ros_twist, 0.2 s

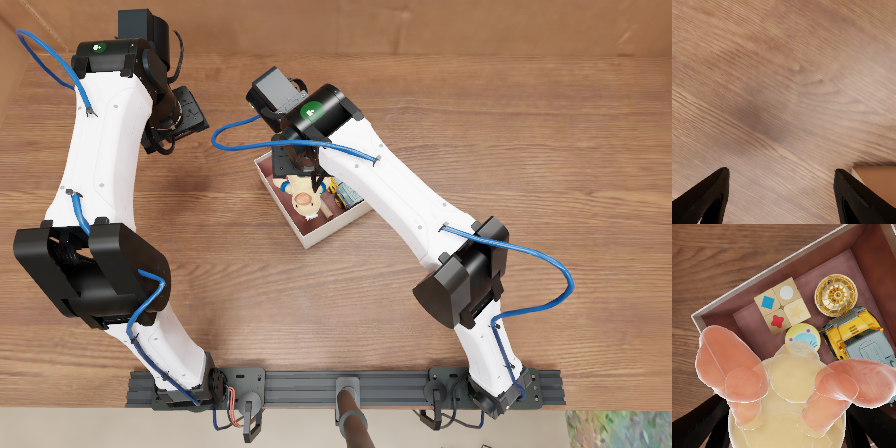R 383 81 160, 27 11 -96, 8 -99 -9, 61. L 433 307 175, 21 16 -97, 50 -87 -3, 61. Camera 63 35 791, 31 -2 -95, 0 -100 2

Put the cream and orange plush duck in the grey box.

right_twist: {linear: {x: 0.000, y: 0.000, z: 0.000}, angular: {x: 0.00, y: 0.00, z: 0.00}}
right_gripper: {position: 0.049}
left_twist: {linear: {x: -0.002, y: 0.002, z: 0.001}, angular: {x: -0.02, y: 0.00, z: 0.00}}
left_gripper: {position: 0.061}
